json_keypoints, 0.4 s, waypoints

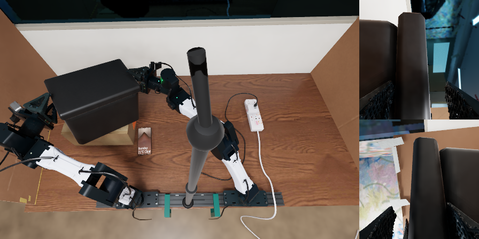R 463 247 391, 36 93 9, -2 11 -99, 54. L 297 508 451, 96 -26 1, -3 -8 100, 56. Camera -90 42 1019, 47 0 -88, -1 -100 -1
{"right": {"points": [419.7, 136.2, 379.5, 463.8, 243.5, 427.4, 462.5, 251.4, 354.1]}, "left": {"points": [180.7, 539.6, 450.0, 295.5, 505.3, 488.6, 297.5, 511.0, 412.9]}}

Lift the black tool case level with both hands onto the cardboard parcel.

{"right": {"points": [389.6, 145.3, 364.0, 420.8, 255.7, 414.3, 422.0, 264.4, 342.8]}, "left": {"points": [184.2, 536.1, 397.6, 298.6, 498.5, 433.2, 297.5, 497.8, 359.6]}}
